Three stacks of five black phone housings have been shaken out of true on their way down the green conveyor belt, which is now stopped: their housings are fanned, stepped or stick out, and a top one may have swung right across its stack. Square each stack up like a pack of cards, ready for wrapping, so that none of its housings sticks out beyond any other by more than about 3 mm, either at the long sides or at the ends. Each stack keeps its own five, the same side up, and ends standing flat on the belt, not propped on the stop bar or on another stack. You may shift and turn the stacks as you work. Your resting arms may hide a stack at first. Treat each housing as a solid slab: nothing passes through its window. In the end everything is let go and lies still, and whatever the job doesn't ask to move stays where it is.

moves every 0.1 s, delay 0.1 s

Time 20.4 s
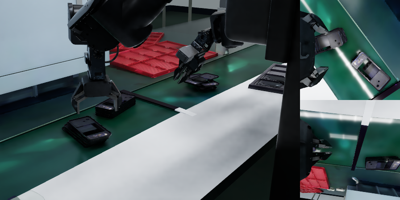C520 R527609598456584530429446546013e623543603 L460615513493599510595504531106e490531451

L502503480501490499500
L500502482502489500500
L499502481502489500500e509495483
L500502484501492500500e503491485
L496501485499495501500
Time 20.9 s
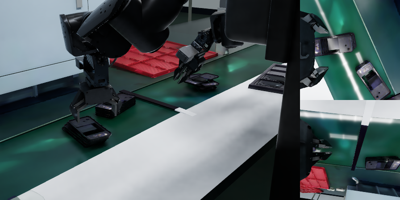C520 R527609598456584530429446546013e623543603 L461616505491599512589502546106e497531443

L499501490500494500500
L499501492501493500500
L500502492501493499500e502494492
L500502491501493500500e499492491
L497502488500493501500
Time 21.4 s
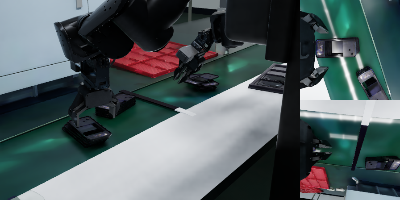C520 R527609598456584530429446546013e623543603 L461617502490599512584501555106e499530440

L500502490501493500500
L499501495501496499500
L500501498e497497498
hold
L498500499
